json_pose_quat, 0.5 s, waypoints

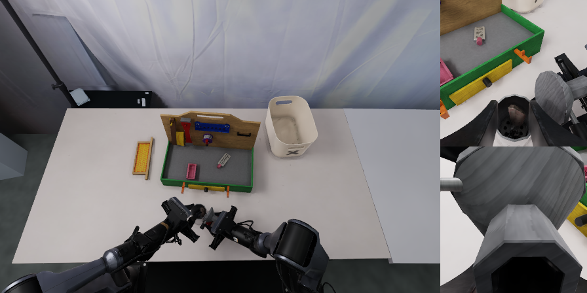R 185 18 62, 45 75 -48, 85 -52 -1, 40. L 199 68 145, 57 -59 -57, -72 -69 0, 30. Camera -7 -1 988, 48 -3 -88, -2 -100 2
{"right": {"position": [0.185, 0.018, 0.062], "rotation": [0.253, -0.753, -0.417, -0.442], "gripper": 0.040}, "left": {"position": [0.199, 0.068, 0.145], "rotation": [0.181, 0.815, -0.348, 0.427], "gripper": 0.030}}

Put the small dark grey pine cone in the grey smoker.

{"right": {"position": [0.185, 0.018, 0.061], "gripper": 0.000}, "left": {"position": [0.184, 0.077, 0.180], "rotation": [0.236, 0.865, -0.305, 0.320], "gripper": 0.034}}
